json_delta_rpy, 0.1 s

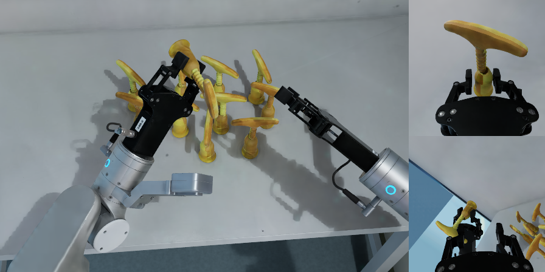R 564 -124 287, 64 75 16, 56 -32 -77, 47. L 604 17 303, 61 -52 61, 27 -58 -77, 29. Camera 149 1 870, 52 -1 -85, -1 -100 1

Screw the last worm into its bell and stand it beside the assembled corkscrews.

{"right": {"position": {"x": -2.8, "y": -6.5, "z": -12.4}, "rotation": {"roll": -5.7, "pitch": -0.7, "yaw": -2.6}, "grip": 0.68}, "left": {"position": {"x": 1.7, "y": 4.1, "z": -15.3}, "rotation": {"roll": -3.4, "pitch": 5.3, "yaw": 0.7}, "grip": 0.00}}
